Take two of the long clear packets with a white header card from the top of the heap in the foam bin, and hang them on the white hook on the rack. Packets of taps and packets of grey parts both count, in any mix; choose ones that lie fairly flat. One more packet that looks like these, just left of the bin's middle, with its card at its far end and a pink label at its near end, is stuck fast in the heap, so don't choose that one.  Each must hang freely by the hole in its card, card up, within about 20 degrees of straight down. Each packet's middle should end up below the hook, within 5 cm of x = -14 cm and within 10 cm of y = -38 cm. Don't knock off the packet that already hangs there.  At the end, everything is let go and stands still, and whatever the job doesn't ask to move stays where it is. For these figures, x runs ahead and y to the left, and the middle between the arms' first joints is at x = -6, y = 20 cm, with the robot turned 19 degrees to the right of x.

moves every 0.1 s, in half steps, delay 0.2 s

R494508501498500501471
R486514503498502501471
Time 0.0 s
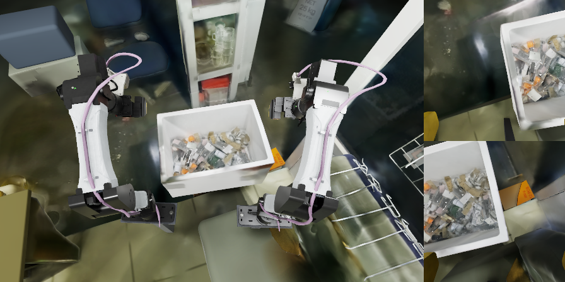C561 R566650357500588547600501497095 L430647359500588548600501499094

R467536507496504505485
R450550510494506506500
R429568517495508507500
R418576526496514509500
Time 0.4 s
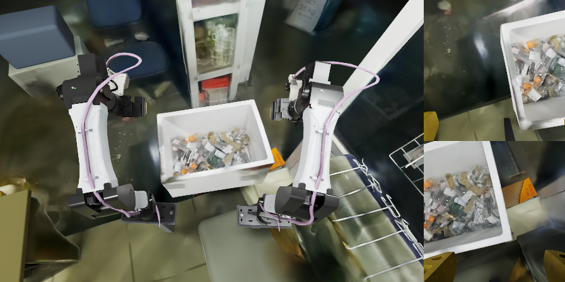C561 R563654357499590544600503497066 L430647359500588548600501499094

R407584534498518508500
R405586542499522510500
R401588549499524507500
R400592554499526507500
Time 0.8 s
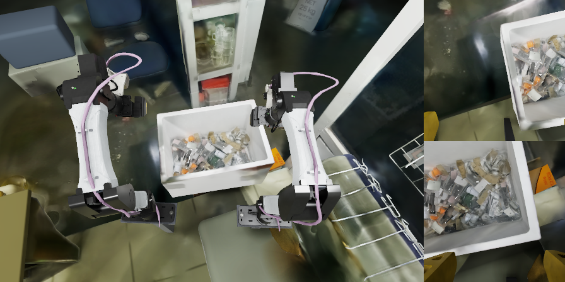C561 R549667359495593537600506497066 L430647359500588548600501499094

R395588555500524504500
R394584556503524505500
R388578554505524504500
R384578552505524504500
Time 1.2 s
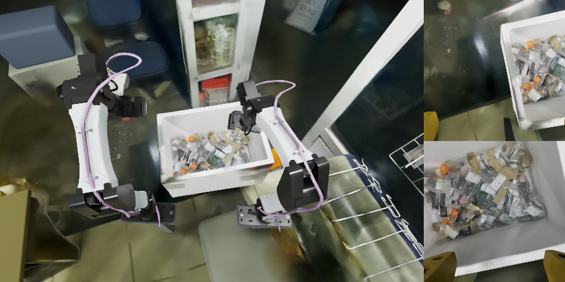C561 R531683364494594533599509492066 L430647359500588548600501499094

R384574547504522502500
R381566546506522503500
R378554548509520504500
R374552546512518505500
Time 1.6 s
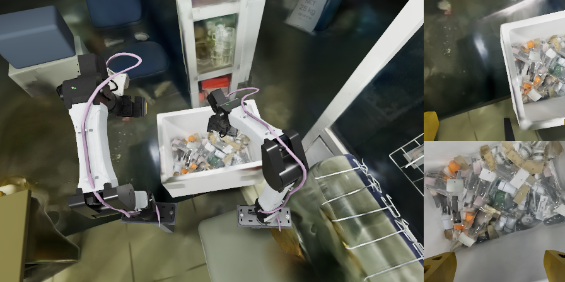C561 R509701369496596529599509485066 L430647359500588548600501499094

R385566537511518503500
R399580529508516502500
R427600521508514502500
R441612517509512504500
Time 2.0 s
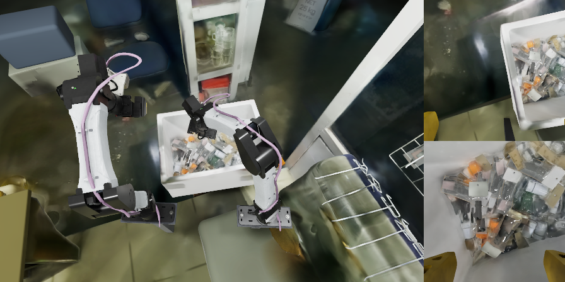C561 R491711374495595531598511482066 L430647359500588548600501499094

R460626515509510504500
R473644509509508504500
R481652504506506503500
R481650504507504505500
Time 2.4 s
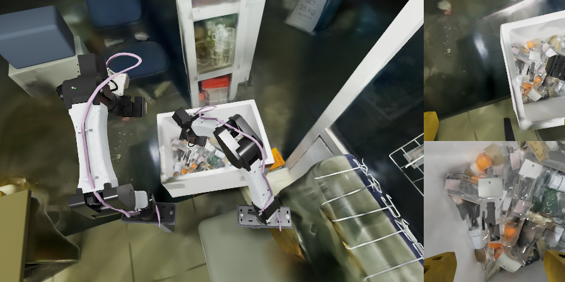C561 R480732375494595532597513478066 L430647359500588548600501499094

R479624507510504506500
R477602508510502506500
R479570507510502506500
R485548506506502503500
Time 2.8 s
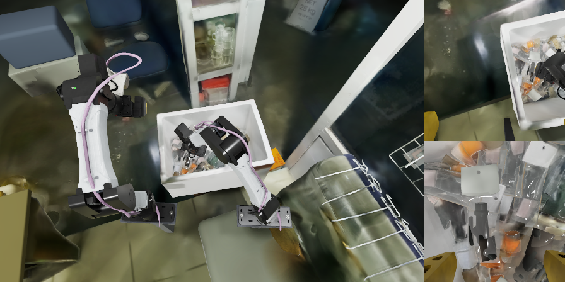C561 R478756374494595532596514476066 L430647359500588548600501499094

R491524508505502502500
R494510506
R496506505
R497506502
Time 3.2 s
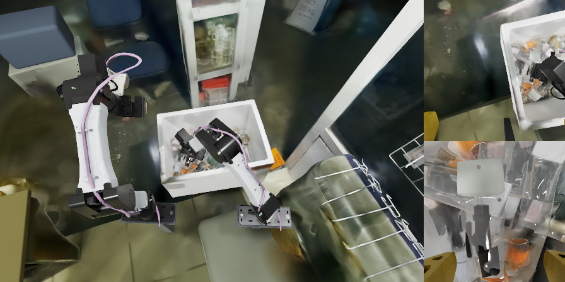C561 R477763374492594534596517476066 L430647359500588548600501499094

R500508500
R500508500
R502508499
R503506498
